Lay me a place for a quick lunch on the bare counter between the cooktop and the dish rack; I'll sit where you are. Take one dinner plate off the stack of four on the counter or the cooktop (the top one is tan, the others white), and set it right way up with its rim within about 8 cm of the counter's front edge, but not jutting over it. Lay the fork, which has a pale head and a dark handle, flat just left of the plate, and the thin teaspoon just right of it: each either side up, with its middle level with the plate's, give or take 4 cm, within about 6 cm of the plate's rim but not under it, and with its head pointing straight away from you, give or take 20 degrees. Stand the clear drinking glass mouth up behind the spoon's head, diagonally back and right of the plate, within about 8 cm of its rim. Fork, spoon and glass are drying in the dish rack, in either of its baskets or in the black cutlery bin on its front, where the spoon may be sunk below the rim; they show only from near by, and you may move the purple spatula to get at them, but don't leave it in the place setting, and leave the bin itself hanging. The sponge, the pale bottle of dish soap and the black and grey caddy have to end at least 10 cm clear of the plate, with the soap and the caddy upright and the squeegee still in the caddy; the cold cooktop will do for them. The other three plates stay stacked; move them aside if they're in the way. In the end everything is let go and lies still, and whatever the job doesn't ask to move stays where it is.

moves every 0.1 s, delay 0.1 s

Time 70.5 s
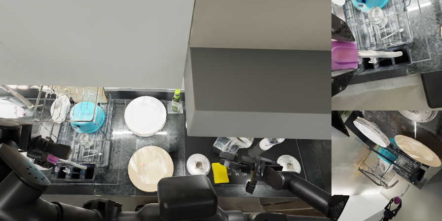C564 R565766317405508530476418448098e647695245 L382740308491600500479498402052e423623257

L469497498500498506490e488505494
L470497500501498505490
L468496499501497505490
L469498498500497505490
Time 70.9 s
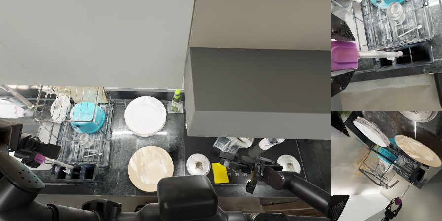C564 R565766317405508530476418448098e647695245 L369737307482598501482497402052e420624255

L483500498500498503490
L486500499500499503490
L485499499500499503490
L484499499
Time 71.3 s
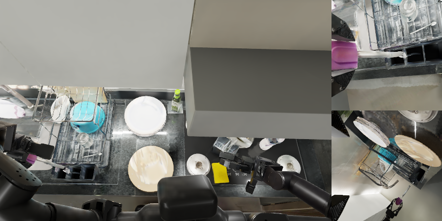C564 R565766317405508530476418448098e647695245 L361737306477597500484496401052e418626256

L487499499500499502490
L490499498
L492499499499499502490
L492499499
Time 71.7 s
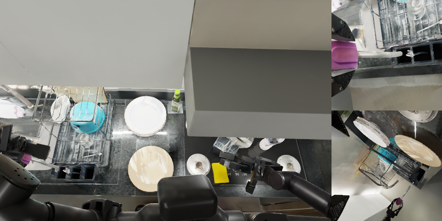C564 R565766317405508530476418448098e647695245 L356737306475597500486496401052e417627256

L492499500500499501490
L492499500500499502490
L495500499
L498500499e497501496
